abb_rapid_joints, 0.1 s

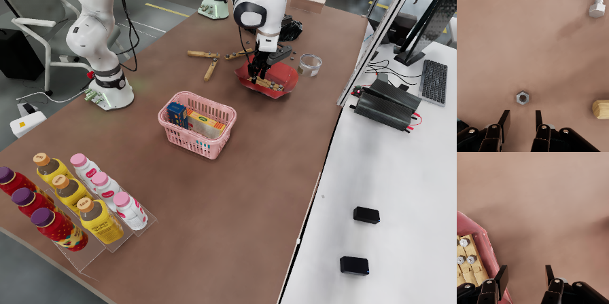R joints 22 25 2 -98 -1 123 47, 598 -248 180, -1 0 -100, -37 -93 1, 50. L joints -9 17 -17 -133 8 147 0, 460 304 59, -4 0 -100, -53 -85 2, 36. Camera 847 -1137 852, -22 55 -80, 89 45 6
T_ROB_R: MoveAbsJ [21.7,25.0,2.5,-98.0,-1.0,122.7,47.4], vmax, fine, tool0;
T_ROB_R: g_MoveTo 50.2;
T_ROB_L: MoveAbsJ [-9.3,17.2,-16.9,-132.8,7.9,146.6,-0.2], vmax, fine, tool0;
T_ROB_L: g_MoveTo 35.7;

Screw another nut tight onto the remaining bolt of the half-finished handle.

T_ROB_R: g_MoveTo 50.4;
T_ROB_L: MoveAbsJ [-10.1,16.7,-16.1,-132.8,9.3,148.1,-2.5], vmax, fine, tool0;
T_ROB_L: g_MoveTo 35.9;
